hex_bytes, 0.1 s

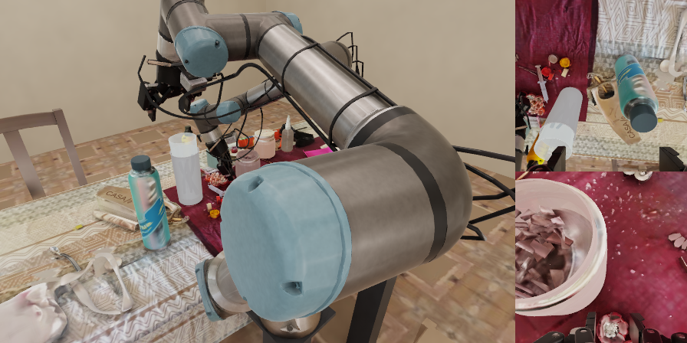R -109 655 1091, 34 94 -3, -8 0 -100, 36. L -216 262 730, -30 88 36, -74 2 -67, 87. Camera 688, 0 50 86, 100 0 0

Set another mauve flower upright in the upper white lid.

8028007F9800800800981800800800800800800004
